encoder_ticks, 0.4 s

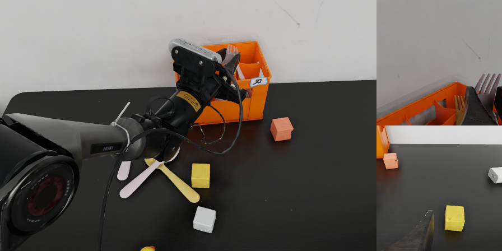R joints -5 -1 2 -3 24 1, 170 -317 126, 92 -11 -38, -10 -99 5, 100. L joints -31 123 -74 5 -50 -2, 508 -30 184, 81 -59 4, -59 -80 -9, 23. Camera 18 38 558, 66 2 -75, -1 -100 -4
1993,2037,2066,2019,2326,2060,100,1698,3450,1211,2101,1474,2029,23

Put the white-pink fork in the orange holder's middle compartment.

1993,2037,2066,2019,2326,2060,100,1702,3470,1227,2103,1453,2031,19
